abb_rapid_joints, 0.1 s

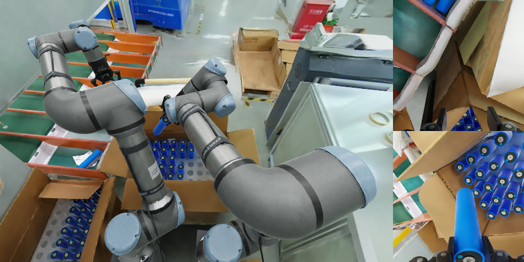R joints -62 -88 -109 -63 127 57, 426 97 418, -16 60 -78, -48 -74 -47, 35. L joints -55 -125 -54 -111 84 1, 613 402 373, -22 -28 -94, 59 -80 10, 50. Camera -124 -67 1063, 62 4 -79, 10 -99 3
T_ROB_R: MoveAbsJ [-62.2,-87.8,-109.0,-62.9,127.4,57.2], vmax, fine, tool0;
T_ROB_R: g_MoveTo 35.0;
T_ROB_L: MoveAbsJ [-54.7,-124.9,-53.7,-111.3,84.5,0.9], vmax, fine, tool0;
T_ROB_L: g_MoveTo 50.1;

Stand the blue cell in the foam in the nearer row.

T_ROB_R: MoveAbsJ [-63.7,-84.0,-113.5,-71.3,118.9,63.3], vmax, fine, tool0;
T_ROB_R: g_MoveTo 0.0;
T_ROB_L: MoveAbsJ [-54.6,-132.3,-51.5,-97.2,88.9,17.4], vmax, fine, tool0;
T_ROB_L: g_MoveTo 50.3;
